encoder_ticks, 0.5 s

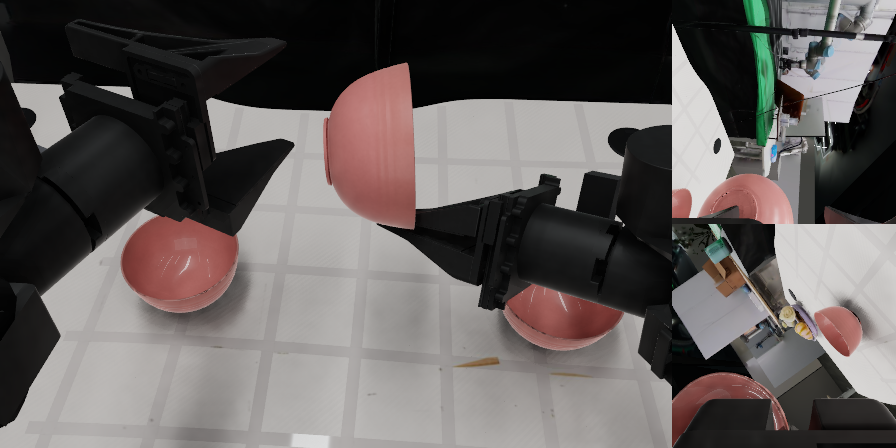R joints 17 89 41 31 -36 112, 349 -1 196, 56 79 -24, -55 15 -82, 3. L joints -10 71 45 19 21 -91, 373 80 288, 86 -51 -10, 11 -1 99, 73. Camera 53 40 544, 65 1 -76, -2 -100 -3
2245,3059,2513,2403,1634,3325,3,1940,2856,2565,2270,2284,1016,73

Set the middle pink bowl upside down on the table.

2244,3029,2513,2409,1633,3334,0,1937,2872,2546,2263,2279,1011,73
